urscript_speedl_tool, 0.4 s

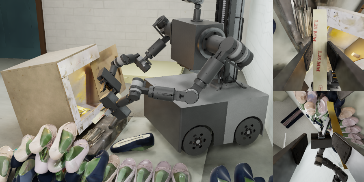R -175 629 1685, -12 30 -95, 64 75 16, 50. L -177 709 1615, -55 54 63, -67 -74 4, 28. Camera 909, 0 34 94, 100 0 0

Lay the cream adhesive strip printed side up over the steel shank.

speedl(in_tool([0.000, 0.000, 0.000, 0.00, 0.00, 0.00]), a=5) # right
rq_move(108) # right
speedl(in_tool([-0.046, -0.337, 0.094, 1.15, -0.06, 1.50]), a=5) # left
rq_move(192) # left
